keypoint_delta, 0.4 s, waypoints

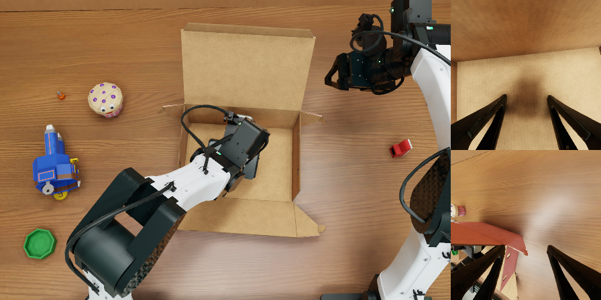R 243 742 428, -39 88 25, 92 37 13, 63. L 23 886 322, 9 87 49, 98 0 -19, 59. Camera 902, 0 94 35, 100 0 0

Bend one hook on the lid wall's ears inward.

R508527508542530499543502484 L496509498502506490494505493
